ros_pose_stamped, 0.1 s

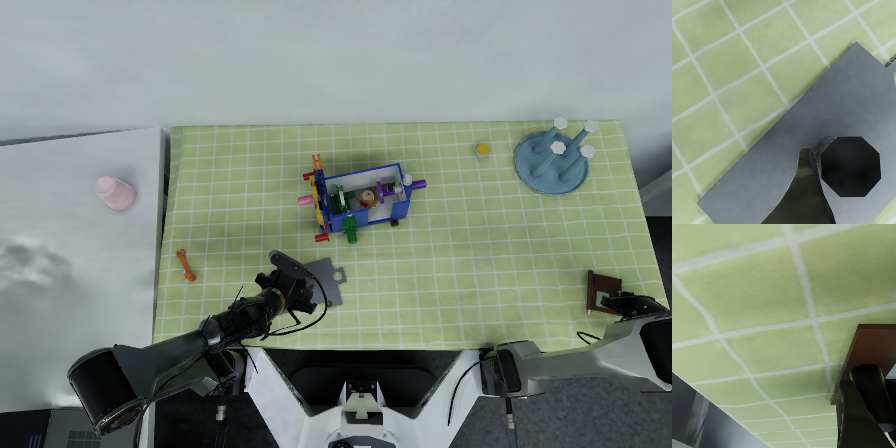R 149 -588 26, 49 -11 -87, 23 97 1, 16. L 182 138 62, 44 -27 -86, -50 -86 1, 53. Camera -4 -1 999, 33 5 -94, 0 -100 -6
right_pose: {position: {x: 0.1487, y: -0.5880, z: 0.0258}, orientation: {x: 0.112, y: 0.959, z: -0.027, w: 0.258}}
right_gripper: {position: 0.0156}
left_pose: {position: {x: 0.1819, y: 0.1378, z: 0.0622}, orientation: {x: 0.931, y: -0.250, z: 0.254, w: 0.074}}
left_gripper: {position: 0.0532}

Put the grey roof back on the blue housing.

right_gripper: {position: 0.0038}
left_pose: {position: {x: 0.1843, y: 0.1404, z: 0.0522}, orientation: {x: 0.934, y: -0.246, z: 0.249, w: 0.068}}
left_gripper: {position: 0.0542}
